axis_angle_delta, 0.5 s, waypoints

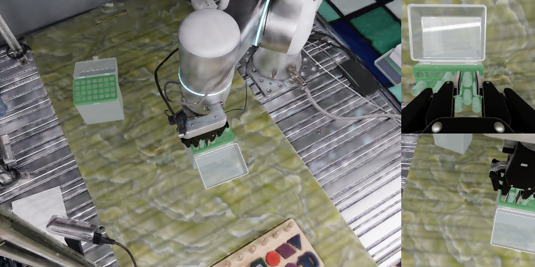R 410 206 156, 0 0 -100, 99 -12 0, 22. Camera 615 528 1008, -23 -37 -90, -88 48 2

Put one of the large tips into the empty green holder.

position: -0.2 -0.1 -0.3; rotation: -0.50 0.63 -0.59 0.2; gripper: 0.0
